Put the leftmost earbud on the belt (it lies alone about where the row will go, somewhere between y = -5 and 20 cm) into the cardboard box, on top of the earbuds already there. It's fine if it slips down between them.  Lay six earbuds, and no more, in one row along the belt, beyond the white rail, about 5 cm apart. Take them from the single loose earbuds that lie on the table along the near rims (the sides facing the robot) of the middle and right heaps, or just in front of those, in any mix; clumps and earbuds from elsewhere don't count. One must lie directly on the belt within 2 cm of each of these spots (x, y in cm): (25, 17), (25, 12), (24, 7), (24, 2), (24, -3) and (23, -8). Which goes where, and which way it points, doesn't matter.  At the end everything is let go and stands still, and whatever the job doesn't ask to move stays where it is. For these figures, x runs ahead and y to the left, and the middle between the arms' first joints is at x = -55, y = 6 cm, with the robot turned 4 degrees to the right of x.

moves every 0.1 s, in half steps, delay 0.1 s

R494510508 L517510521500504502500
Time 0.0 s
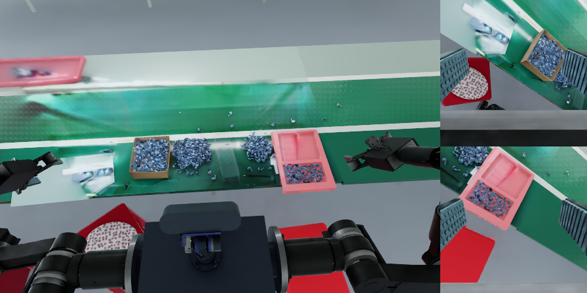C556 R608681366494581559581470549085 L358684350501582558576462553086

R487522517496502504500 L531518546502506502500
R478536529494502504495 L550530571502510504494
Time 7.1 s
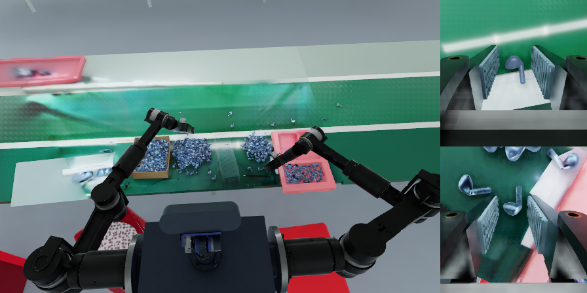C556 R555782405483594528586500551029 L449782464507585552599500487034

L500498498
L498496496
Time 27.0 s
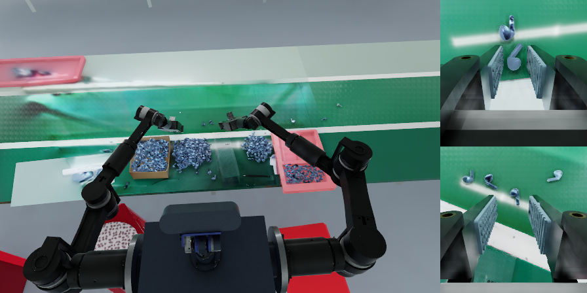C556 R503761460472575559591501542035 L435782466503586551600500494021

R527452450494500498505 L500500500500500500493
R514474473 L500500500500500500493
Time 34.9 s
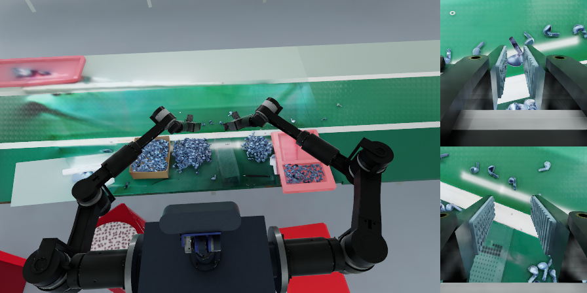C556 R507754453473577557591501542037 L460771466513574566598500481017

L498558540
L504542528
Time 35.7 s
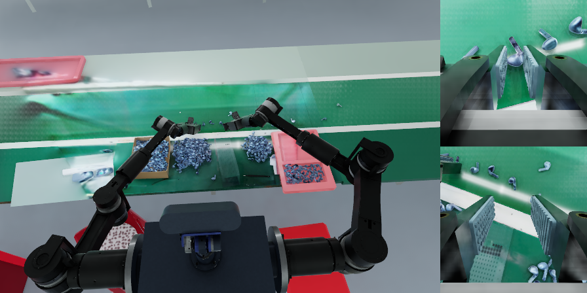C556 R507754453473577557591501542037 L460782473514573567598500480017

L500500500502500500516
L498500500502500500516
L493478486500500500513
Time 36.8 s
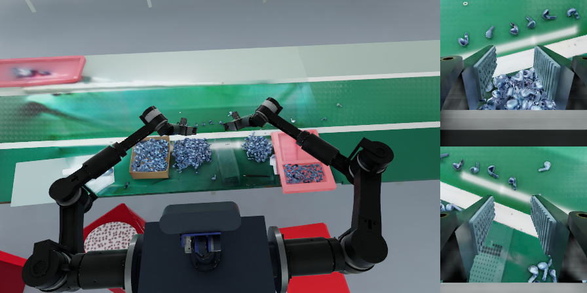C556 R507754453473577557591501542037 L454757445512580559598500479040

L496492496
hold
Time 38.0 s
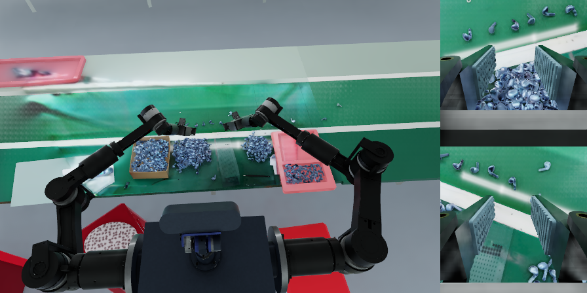C556 R507754453473577557591501542037 L454755445512580559598500479040

hold
hold
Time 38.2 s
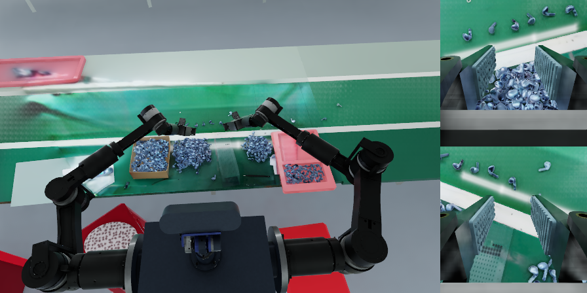C556 R507754453473577557591501542037 L454755445512580559598500479040

done
